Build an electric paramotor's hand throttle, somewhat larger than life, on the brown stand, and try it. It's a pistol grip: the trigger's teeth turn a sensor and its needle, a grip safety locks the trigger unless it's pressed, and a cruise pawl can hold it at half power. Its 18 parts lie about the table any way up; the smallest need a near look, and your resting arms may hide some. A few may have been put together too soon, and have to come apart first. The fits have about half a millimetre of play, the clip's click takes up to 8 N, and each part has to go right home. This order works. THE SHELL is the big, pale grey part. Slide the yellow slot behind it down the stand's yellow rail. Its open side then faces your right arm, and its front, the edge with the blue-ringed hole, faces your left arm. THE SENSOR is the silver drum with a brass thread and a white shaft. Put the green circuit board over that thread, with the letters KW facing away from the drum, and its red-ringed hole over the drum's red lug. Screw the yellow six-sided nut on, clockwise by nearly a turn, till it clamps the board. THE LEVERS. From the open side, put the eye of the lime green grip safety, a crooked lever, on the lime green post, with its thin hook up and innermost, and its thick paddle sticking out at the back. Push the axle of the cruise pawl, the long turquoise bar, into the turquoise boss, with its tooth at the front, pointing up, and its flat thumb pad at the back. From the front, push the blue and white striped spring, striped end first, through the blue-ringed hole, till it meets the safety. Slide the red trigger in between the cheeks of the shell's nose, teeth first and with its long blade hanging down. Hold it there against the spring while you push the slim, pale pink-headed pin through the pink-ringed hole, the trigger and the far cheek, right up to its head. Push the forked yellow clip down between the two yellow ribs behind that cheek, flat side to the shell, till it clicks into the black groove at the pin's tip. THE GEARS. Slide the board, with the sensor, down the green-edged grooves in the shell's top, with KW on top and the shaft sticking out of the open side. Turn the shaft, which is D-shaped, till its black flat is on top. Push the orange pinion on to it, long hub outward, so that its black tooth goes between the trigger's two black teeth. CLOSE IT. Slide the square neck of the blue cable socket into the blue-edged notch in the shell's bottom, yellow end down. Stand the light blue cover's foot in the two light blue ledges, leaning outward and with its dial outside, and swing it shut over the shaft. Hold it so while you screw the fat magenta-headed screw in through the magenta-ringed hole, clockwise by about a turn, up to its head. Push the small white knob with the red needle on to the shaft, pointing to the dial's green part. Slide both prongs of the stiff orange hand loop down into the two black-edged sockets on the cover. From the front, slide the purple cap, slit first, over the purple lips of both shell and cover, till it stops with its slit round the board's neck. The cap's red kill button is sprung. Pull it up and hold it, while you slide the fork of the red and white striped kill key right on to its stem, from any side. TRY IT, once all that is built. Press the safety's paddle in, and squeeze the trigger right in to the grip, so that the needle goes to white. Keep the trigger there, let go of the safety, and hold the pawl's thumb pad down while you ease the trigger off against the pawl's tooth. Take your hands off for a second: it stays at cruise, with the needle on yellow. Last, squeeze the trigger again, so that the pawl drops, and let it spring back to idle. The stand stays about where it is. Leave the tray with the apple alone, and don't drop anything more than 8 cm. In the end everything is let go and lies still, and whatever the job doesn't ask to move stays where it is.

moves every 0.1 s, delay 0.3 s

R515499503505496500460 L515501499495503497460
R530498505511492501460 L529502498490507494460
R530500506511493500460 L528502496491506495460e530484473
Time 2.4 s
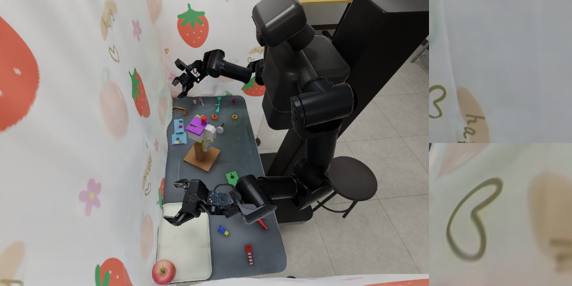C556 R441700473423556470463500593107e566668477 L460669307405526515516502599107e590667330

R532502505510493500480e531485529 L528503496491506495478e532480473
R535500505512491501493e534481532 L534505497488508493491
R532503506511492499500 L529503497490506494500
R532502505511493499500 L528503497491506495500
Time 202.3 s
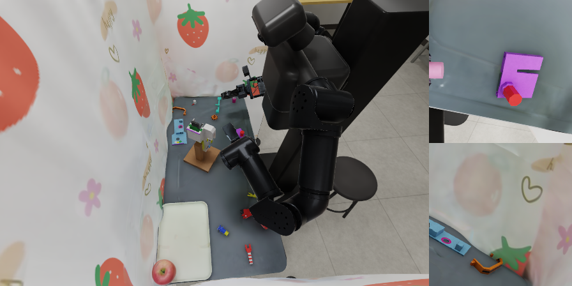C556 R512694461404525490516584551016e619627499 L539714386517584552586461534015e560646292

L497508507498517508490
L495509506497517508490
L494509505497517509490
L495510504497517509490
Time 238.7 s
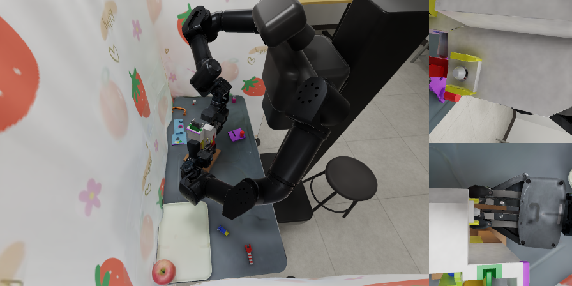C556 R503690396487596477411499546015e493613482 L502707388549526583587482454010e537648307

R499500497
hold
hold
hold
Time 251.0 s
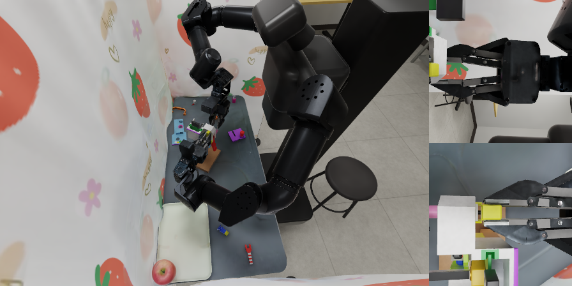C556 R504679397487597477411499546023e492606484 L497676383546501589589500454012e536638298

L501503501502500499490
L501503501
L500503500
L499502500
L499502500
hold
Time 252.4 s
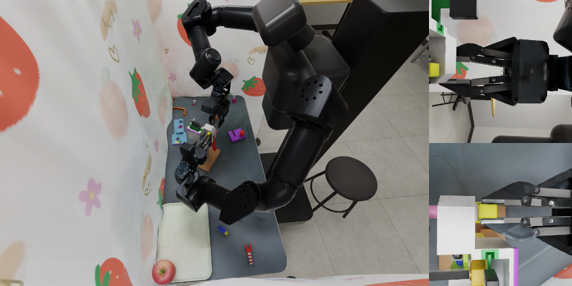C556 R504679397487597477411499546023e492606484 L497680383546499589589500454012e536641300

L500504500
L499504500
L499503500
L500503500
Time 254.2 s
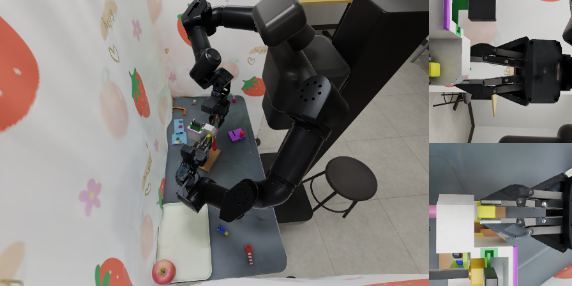C556 R504679397487597477411499546023e493606484 L497684383546499589589500454016e535643303

R480512527508506493500 L489498483
R480513528508506493500 L488499481
R480512527508506494500 L489499483
R484513528508506493500 L493498492
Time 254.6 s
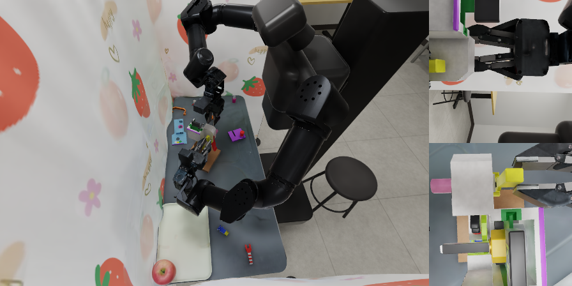C556 R499683406495599486414502550023e493605486 L495684378546499589589499454020e535643303

R486515529508507493500 L496498498
R488516528507506493500e502507502 L498498500
R492518528507506493500e502510502 L498498500
R497521529507507493500 L498498500
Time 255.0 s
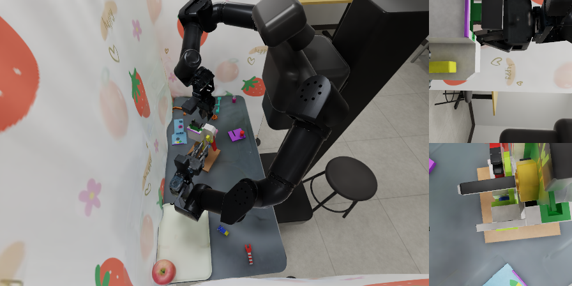C556 R492688417504600498418505558023e493604487 L493684373546499589589499454020e535643303

R500520528507506493500 L498498500
R503521528508507492500
R505523528508507492500 Le495495499
R506523526507506493500 Le495494499
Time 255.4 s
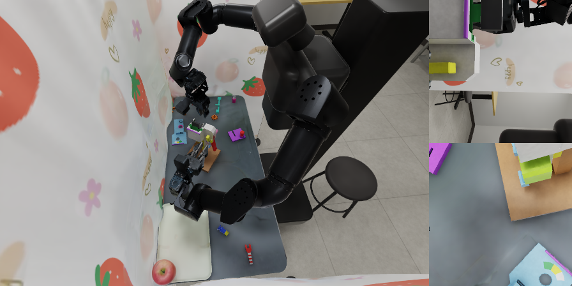C556 R489695429514599507424506565023e494607488 L492684373546499589589500454020e534643303

R509523525507506493500 L501502500
R511524525508507493500
R511523524507507493500
R511523524507507494500
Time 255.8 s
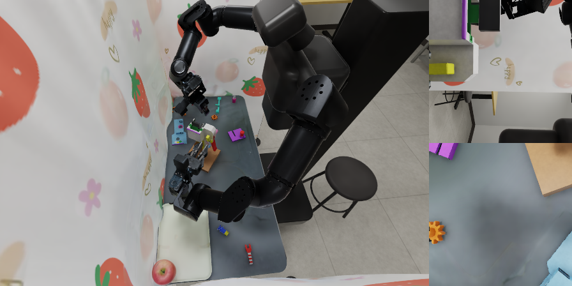C556 R490704440525596515431506572023e495610488 L492684373546499589589500454020e533642303

R512523524507507494500
R512522521507506494500
R508515513505504496500
R507513508503502497500
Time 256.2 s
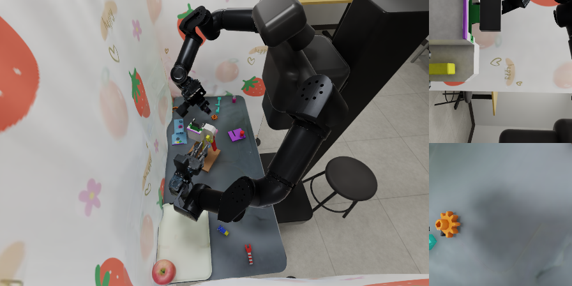C556 R493713450535591522440504580023e495615487 L492684373546499589589500454020e533642303

R508513507502502498500
R508513507
R507511505501501498500
R505509504 Le496495499
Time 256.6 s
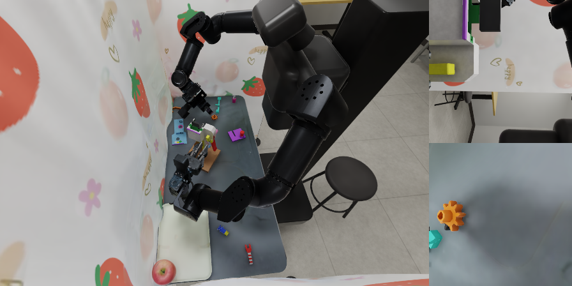C556 R496719456540588525444502583023e496619485 L492684373546499589589500454020e533641303

R504507503501501499500 Le495495499
R504507502e498499496
R504507502501501499500e498499495
R502506504
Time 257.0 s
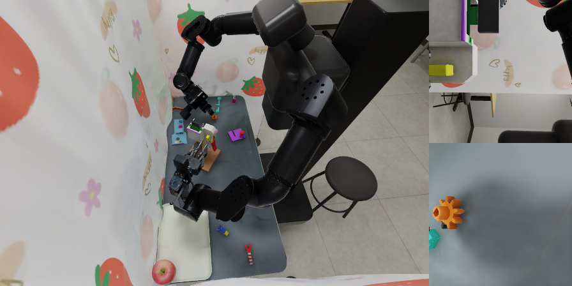C556 R498722458542587526446501584023e497621485 L492684373546499589589500454020e532641303

R501504502
R502502501
hold
hold
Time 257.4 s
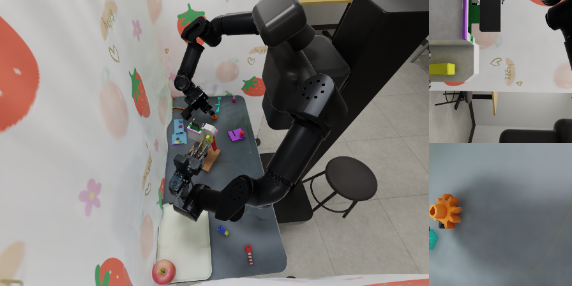C556 R499725459543586526447501585023e497621484 L492684373546499589589500454020e532640303

hold
hold
R504506502500501501500
R507511504
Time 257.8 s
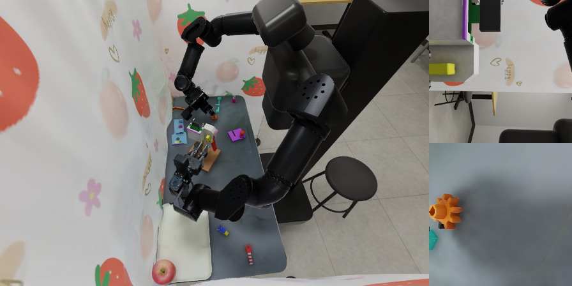C556 R500725459543586526447501585023e497622484 L492684373546499589589500454020e532640303

R508508503500500501500
R506507501
R504507501
R504507502
R503506501
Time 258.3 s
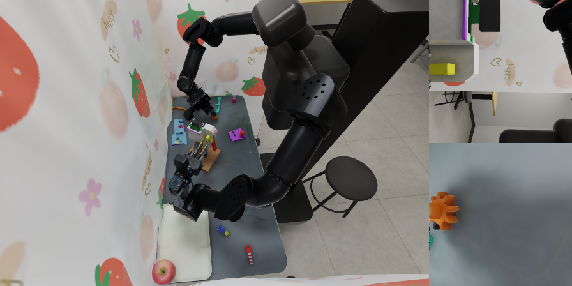C556 R502728460542587526447500585023e498623486 L492684373546499589589500454020e532640303

R503506501
R503506501
R503505501
R501503500
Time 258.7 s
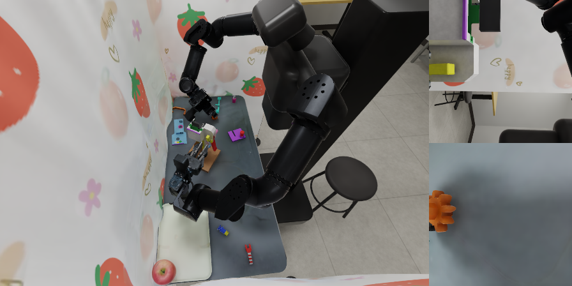C556 R503731461542587526447500585023e499624486 L492684373546499589589500454020e532640303

hold
hold
hold
R500500499500500500478
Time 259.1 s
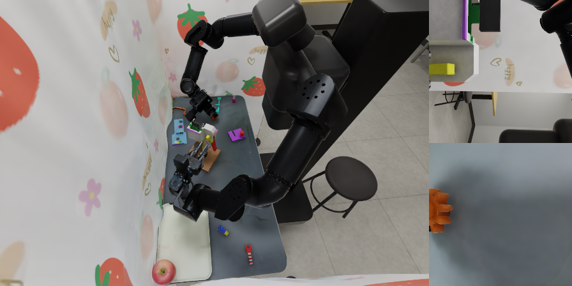C556 R504732462542587526447500585023e499625486 L492684373546499589589500454020e532640303

R500500499500500500478
R500500499500500500486
R500500499500500500486
R500500499500500500486
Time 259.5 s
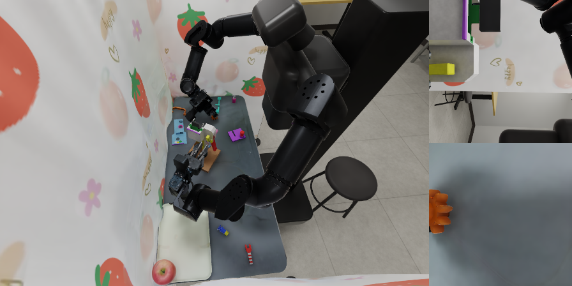C556 R504732462542587526447500585016e499625486 L492684373546499589589500454020e532640303

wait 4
Re493489493
Re485479485
Re483475479
R499500502e484476476
R499500502e486478473
R499500502e488479471
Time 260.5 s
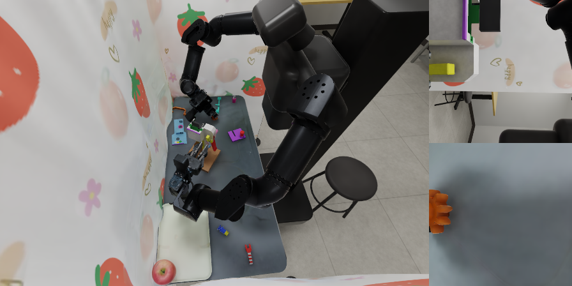C556 R504732461543587525448501585016e496620482 L492684373546499589589500454020e532640303

R499500502e490481469
R499500503e492484468
R499500503e494486466
R499500502e496488465
